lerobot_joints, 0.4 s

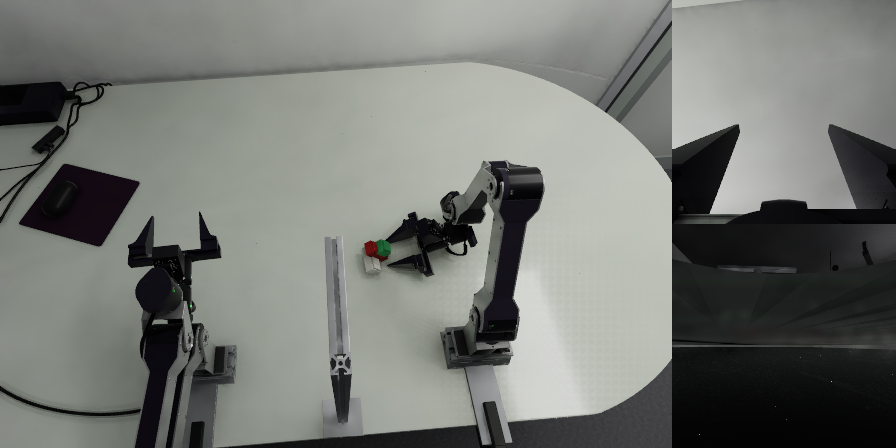R joints -2 123 42 -21 -65 -103, 237 -137 10, -7 90 -42, -100 -8 0, 58. L joints -2 2 1 3 -8 6, 239 309 222, 99 10 4, -11 99 11, 88. Camera -199 5 913, 51 -2 -86, -6 -100 -2
{"right_j1.pos": -1.8, "right_j2.pos": 123.1, "right_j3.pos": 42.3, "right_j4.pos": -20.9, "right_j5.pos": -64.5, "right_j6.pos": -103.5, "right_grip.pos": 66, "left_j1.pos": -2.2, "left_j2.pos": 1.7, "left_j3.pos": 1.2, "left_j4.pos": 2.7, "left_j5.pos": -8.0, "left_j6.pos": 6.5, "left_grip.pos": 100}

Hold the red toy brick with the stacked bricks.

{"right_j1.pos": -1.6, "right_j2.pos": 125.1, "right_j3.pos": 42.8, "right_j4.pos": -19.7, "right_j5.pos": -64.9, "right_j6.pos": -103.2, "right_grip.pos": 64, "left_j1.pos": -2.2, "left_j2.pos": 1.7, "left_j3.pos": 1.2, "left_j4.pos": 2.7, "left_j5.pos": -8.0, "left_j6.pos": 6.5, "left_grip.pos": 100}
